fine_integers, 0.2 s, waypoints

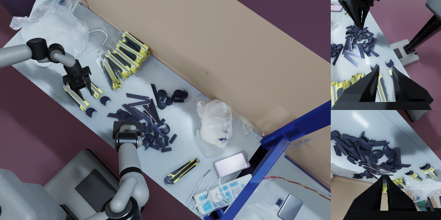R 408 -10 96, 29 24 -93, -63 77 0, 10. L 373 191 126, -25 -67 -70, -94 35 1, 30. Camera 318 -282 1368, 17 17 -97, 71 -71 0
40778,-1036,9586,-9341,26099,1769,956,37278,19062,12558,13896,-19884,5718,3039

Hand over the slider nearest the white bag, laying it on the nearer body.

39962,197,9760,-10354,25754,1973,0,37287,17638,12624,13738,-19679,5881,2910
